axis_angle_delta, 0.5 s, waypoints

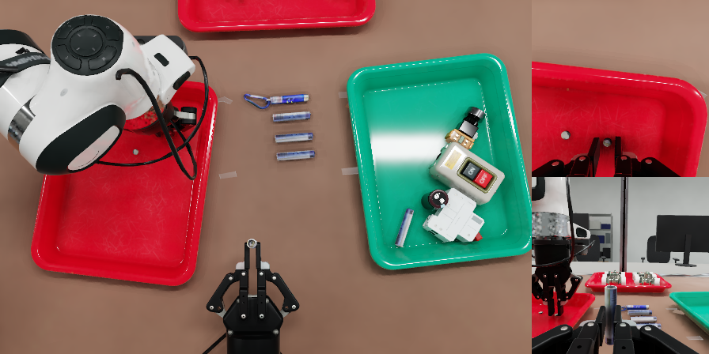R 306 15 108, 100 -1 -1, -1 -100 0, 12. L 508 163 20, -1 -1 -100, -2 -100 1, 20. Camera 307 -18 865, 14 2 -99, -2 -100 -2

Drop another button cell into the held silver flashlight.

right position: 0.0 -0.1 0.0; rotation: 0.49 -0.68 -0.55 0.4; gripper: 0.0
left position: -0.1 0.1 -0.3; rotation: 0.07 -1.00 0.02 0.3; gripper: 1.9
